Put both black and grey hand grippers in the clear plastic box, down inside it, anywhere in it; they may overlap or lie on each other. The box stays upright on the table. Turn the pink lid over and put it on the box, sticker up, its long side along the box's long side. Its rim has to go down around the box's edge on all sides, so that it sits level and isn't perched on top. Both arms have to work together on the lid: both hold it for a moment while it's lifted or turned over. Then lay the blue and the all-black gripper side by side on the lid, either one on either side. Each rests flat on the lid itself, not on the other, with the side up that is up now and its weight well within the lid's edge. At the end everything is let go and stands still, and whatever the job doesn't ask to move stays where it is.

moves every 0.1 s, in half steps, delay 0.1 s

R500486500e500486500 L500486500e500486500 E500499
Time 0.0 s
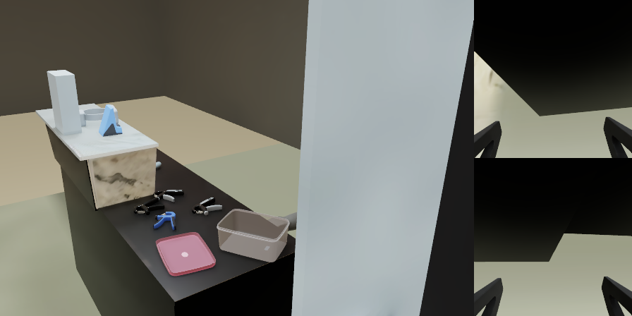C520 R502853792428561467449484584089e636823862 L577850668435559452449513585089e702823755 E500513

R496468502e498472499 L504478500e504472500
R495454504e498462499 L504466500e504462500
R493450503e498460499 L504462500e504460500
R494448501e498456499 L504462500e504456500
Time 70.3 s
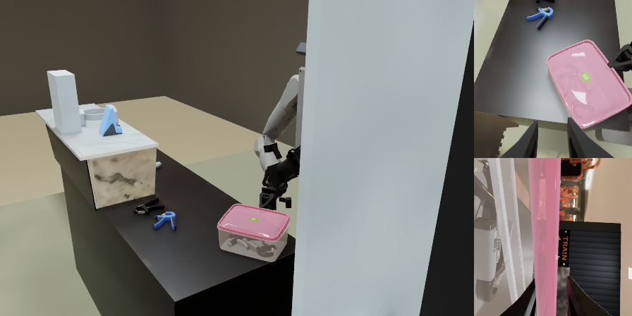C520 R526701645458512410495401489026e545686803 L525642580449564557575499567026e660605569 E500555

hold
R504502512
R510502522
R514502530
R514500530
R512498526
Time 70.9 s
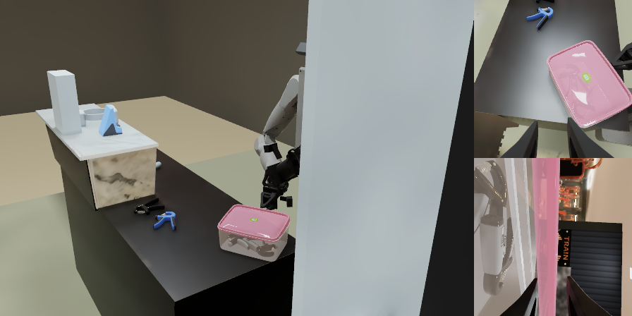C520 R528702650458513410495401488026e546685807 L525642580449564557575499567026e660605569 E500555

R510498522
R504500512
R502498504
hold
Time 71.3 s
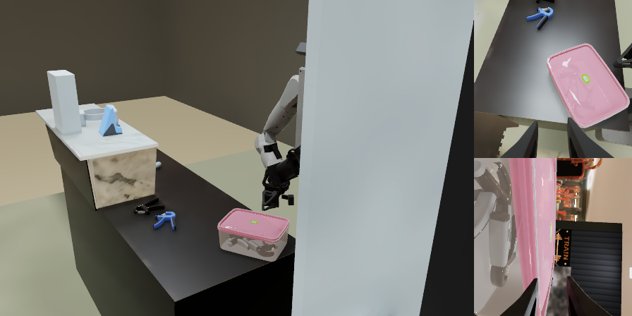C520 R530702653458513410495401488026e547684810 L525642580449564557575499567026e660605569 E500555

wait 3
R497468498
R496440500
R452436512504504482500
R400452524512508465500
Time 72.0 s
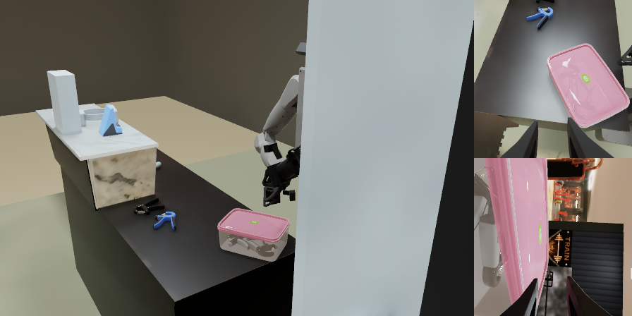C520 R530696653458516410491401487026e545683810 L525642580449564557575499567026e660605569 E500555

R370476534517512458506
R373492534516510456506
R378506532518510452507
R376508533520510453500
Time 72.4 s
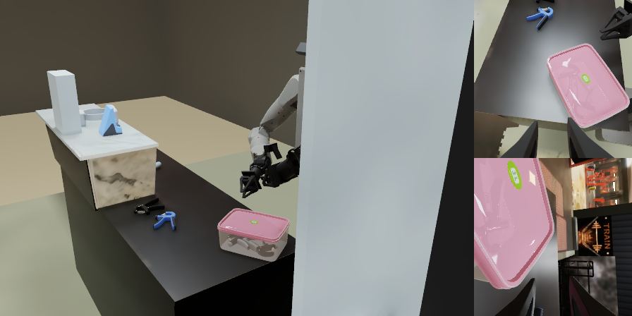C520 R501691661461542418455414477032e535677812 L525642580449564557575499567026e660605569 E500555

R371512532517512454506
R365512531516514456505
R369524531520512453506
R370526530518512452500
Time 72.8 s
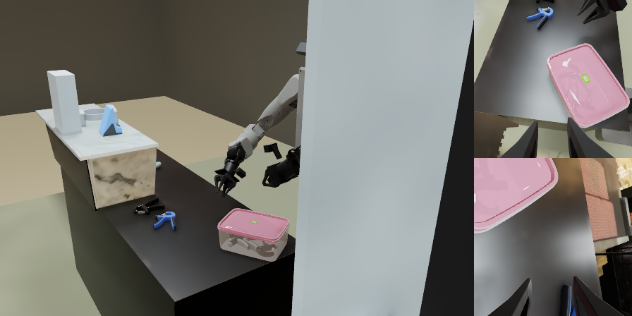C520 R480694667472563427429435472038e527673809 L526642580449564557575499567026e660605569 E500555

R366526529516512456506
R364530528516514456505
R371532525516512456506
R378530521514512459500
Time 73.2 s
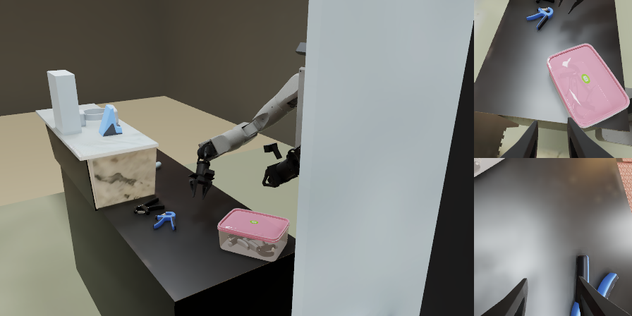C520 R452703675494580440408472472046e514668799 L526642580449564557575499567026e660605569 E500555

R421514509507508474500
R433510505507508478500
R438520508508506472500
R434526511508506476500
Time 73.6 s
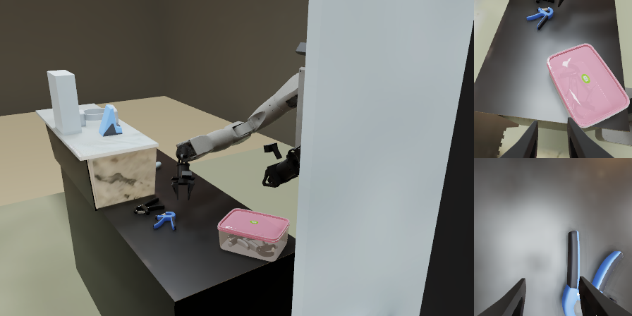C520 R437709679508585447403494476047e506665789 L526642580449564557575499567026e660605569 E500555

R447506505502504485500
R477496495500502493500
R493496493
R502504497
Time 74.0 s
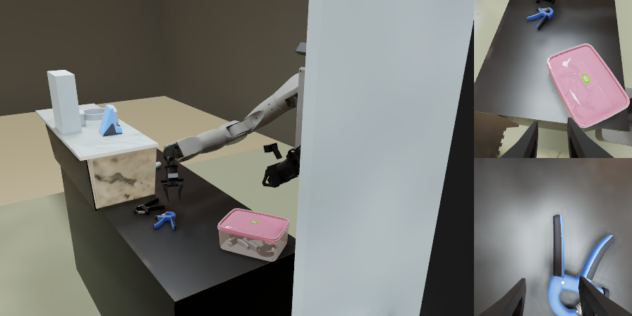C520 R429708680511585448402500478047e502662783 L526642580449564557575499567026e660605569 E500555

R504506498
R504504498
R503502499
hold
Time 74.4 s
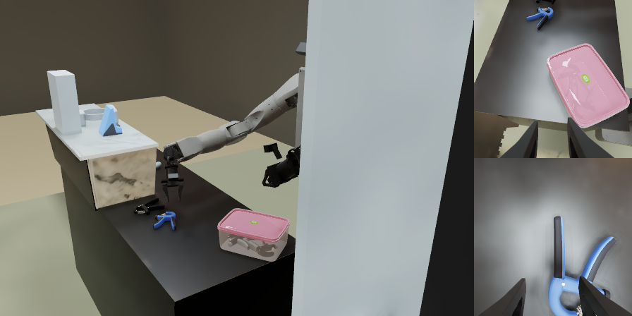C520 R430709679512585448402500478047e502663781 L526642580449564557575499567026e660605569 E500555

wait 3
R498526477
R498550454
R503566438
R508564434
R500558458
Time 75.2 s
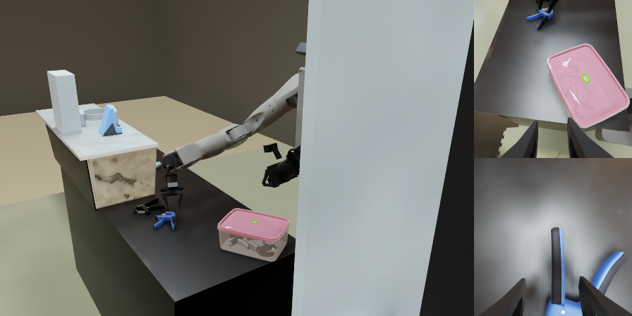C520 R431721670513584448402502478047e503665773 L525642580449564557575499567026e660605569 E500555

R495550478
R494542494
R493542503
R496526502
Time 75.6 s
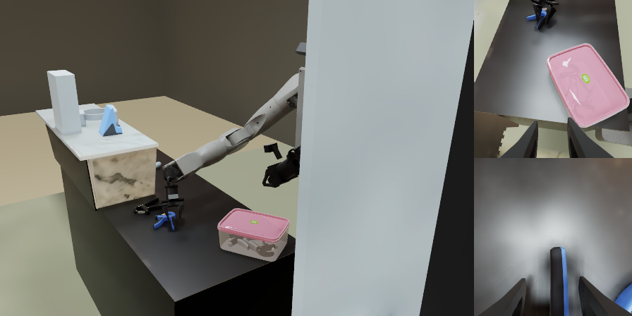C520 R431728667513584447402501478047e504667767 L526642579449564557574499567026e660605569 E500555

R497510501
hold
hold
hold
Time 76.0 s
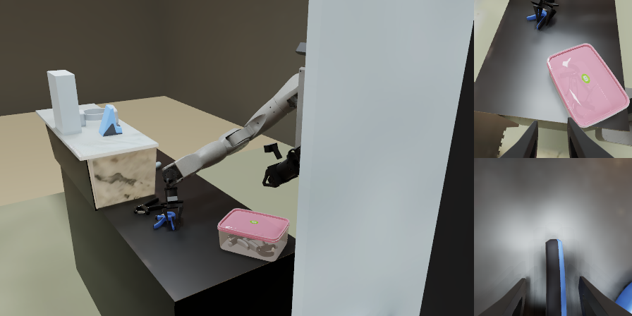C520 R430731668513584448402502479047e505667766 L526642579449564557574499567026e660605569 E500555

hold
R500502500500498500460
R500502500500498500460
R498502499500500500468
R500502500500500500484
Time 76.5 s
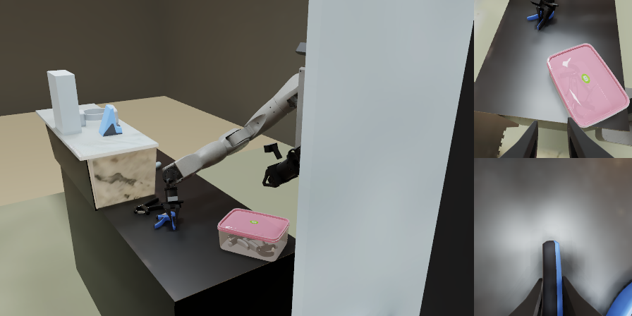C520 R430731667513584448403501478017e505667766 L526642579449564557574499567026e660605569 E500555

R500500500500500500484
R500502500500500500484
R504474498
R508444495
R524406484
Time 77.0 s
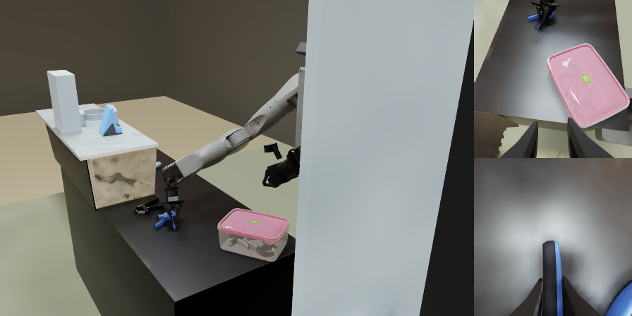C520 R432729667513585449403502478017e504667767 L526642579449564557574499567026e660605569 E500555

R526380481
R556392467
R582416452
R603442442
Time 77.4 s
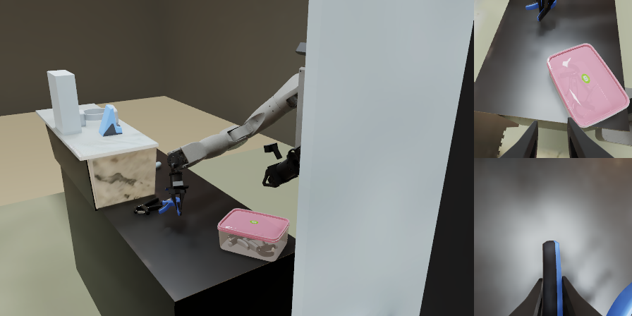C520 R441706661511585448402500479017e504666772 L526642579449564557574499567026e660605569 E500555

R618462437
R619470435
R617468434
R614470435
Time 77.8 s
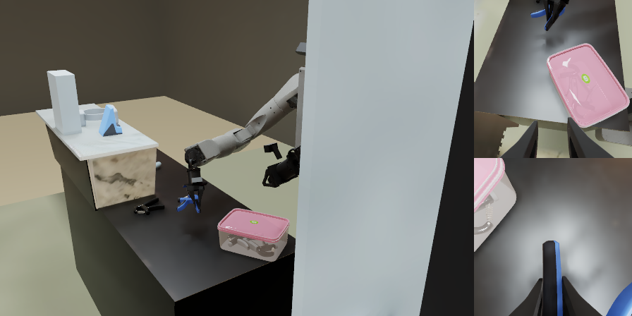C520 R462701650513585449402502478017e507670771 L526642579449564557574499567026e660605569 E500555

R613470434
R615480433
R619486431e664612371
R633496423e697614352
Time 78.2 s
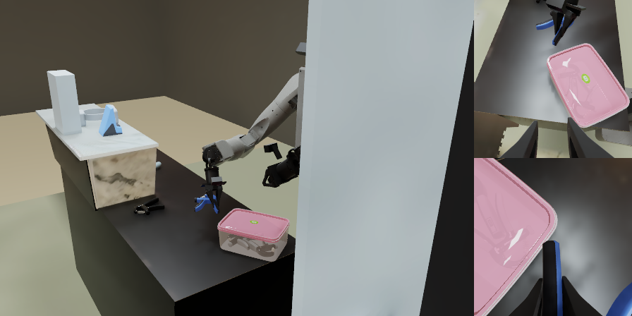C520 R480694638511585449403499477017e517678762 L526642579449564557574499567026e660605569 E500555

R667506411e716604345
R675502409e723590345
R675498409499504494490e717572353
R651494422499506494490e691554372
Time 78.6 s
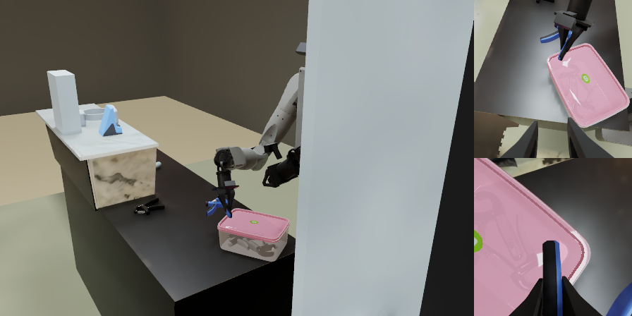C520 R496697630512585450403500475017e535687748 L526642579449564557574499567026e660605569 E500555

R631490431498506496490e667540392
R602490446498504496490e628526417
R573492463e589516445
R542492479e547508470
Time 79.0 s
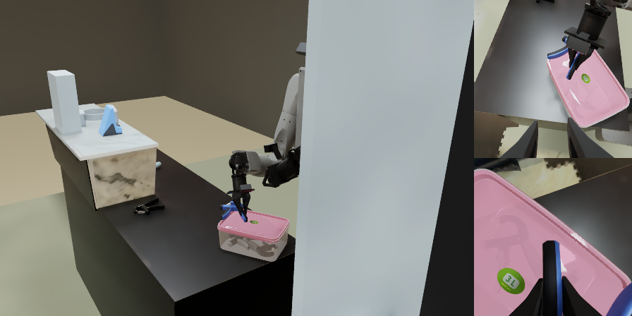C520 R509696623512585449403500477017e550692738 L526642579449564557574499567026e660605569 E500555

R511492493
R490498505
R491498504
R496496502
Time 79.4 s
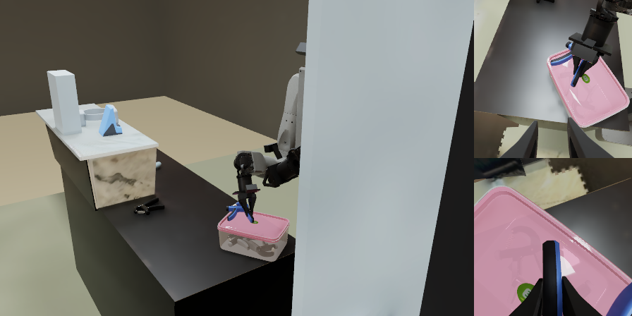C520 R513696621514585449403502477017e556693734 L526642579449564557574499567026e660605569 E500555

R497496501
hold
hold
hold
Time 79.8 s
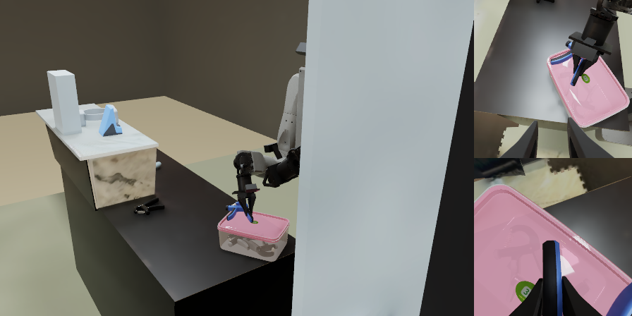C520 R513695621513585449403501477017e556693735 L526642579449564557574499567026e660605569 E500555

hold
R497516501
R498530503501502498490
R501536503
R508534503
R510530499e533508492
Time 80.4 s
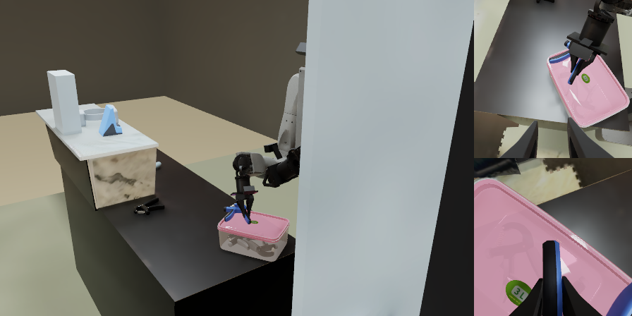C520 R511699622511585449402500479017e557693735 L526642579449564557574499567026e660605569 E500555

R507524500e532506490
R508516495
R508508495
R504506498500500500526
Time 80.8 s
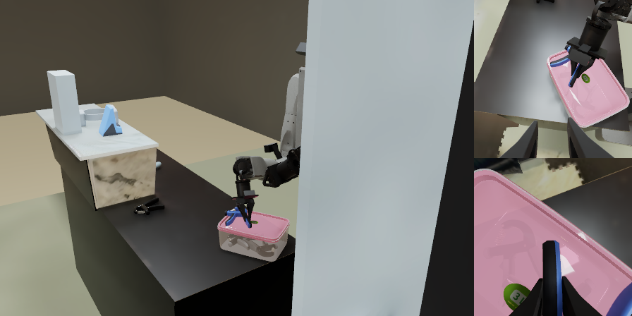C520 R511702622512585449402501479017e562694734 L526642579449564557574499567026e660605569 E500555

R503506499500500500526
R506506499500500500521
R507506500
R504504500
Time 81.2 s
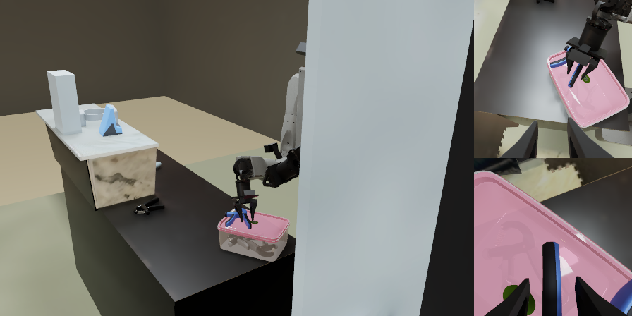C520 R511702621512585448402501479041e561694734 L526642579449564557574499567026e660605569 E500555

R502504501
R502504501
R502504501
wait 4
R500470500
R500436500
R460424527506484506500
R413430559513470513500
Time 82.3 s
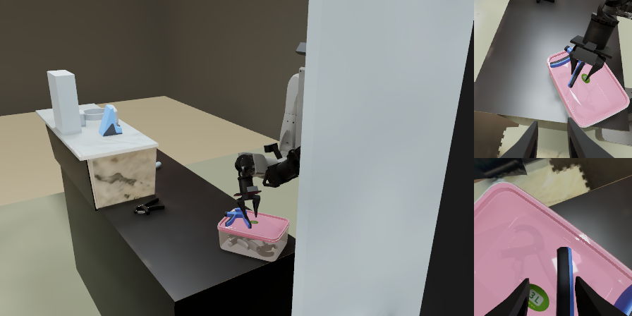C520 R515693622517585450404503473041e554692735 L526642579449564557574499567026e660605569 E500555

R368462589520464520500
R360488598522462521500
R363504608525452520500e312414606
R351508624531444522500e310394617
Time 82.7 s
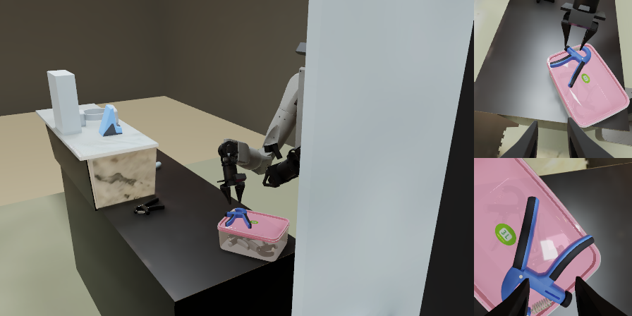C520 R497689634517591462412497453041e530684744 L526642579449564557574499567026e660605569 E500555

R324502640532438525505e315380617
R300498656533434530505e327370618
R287500666532432532500e344368619
R284504671531432534500e366370619
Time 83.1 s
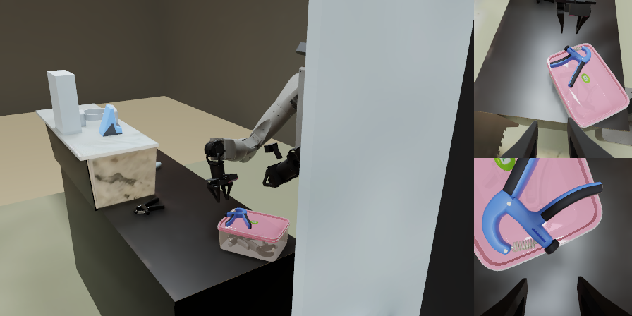C520 R483691646516596476426496432045e513674754 L526642579449564557574499567026e660605569 E500555

R286508670530432535500e386376617
R289512670524432537500e406384616
R297514665521434537500e426394614
R307518660517438537500e445408610
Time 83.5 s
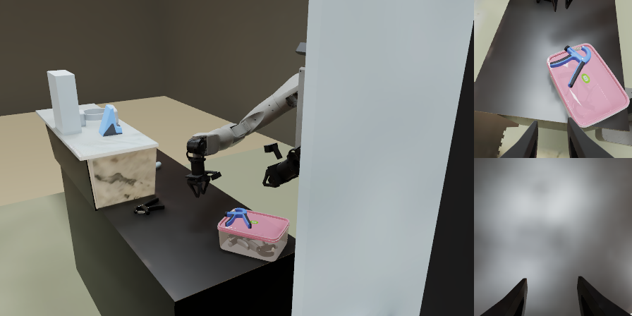C520 R454694669502600493460495409045e497658771 L526642579449564557574499567026e660605569 E500555

R321524649514442535505e464424602
R337526638510446532505e480442592
R356526627509454531500e493458578
R379528610509462527500
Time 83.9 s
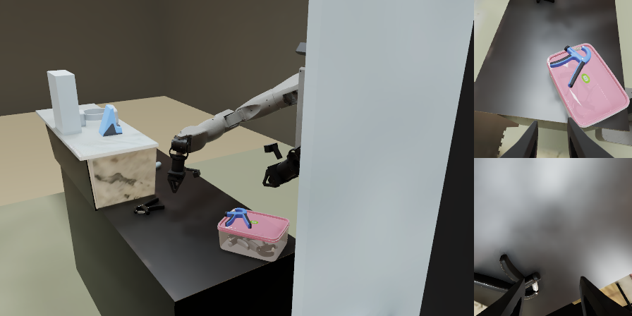C520 R427699690484599495495494400049e492647785 L526642579449564557574499567026e660605569 E500555

R405528587506468520500
R423524570504470517500
R440514554503480514500
R457508542504488509500
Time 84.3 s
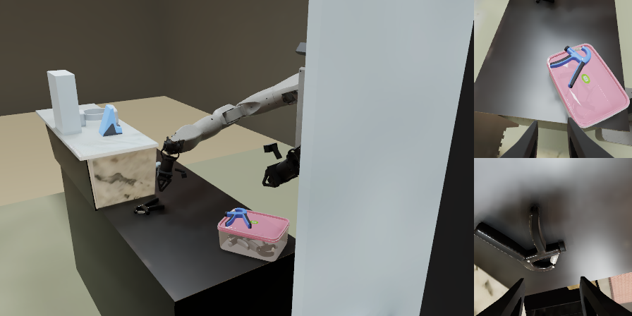C520 R409705706471595492520498402049e492643795 L526642580449564557575499567026e660605569 E500555

R477504521501494506500e494482510
R490500508e492484505
R491492504
R489488498
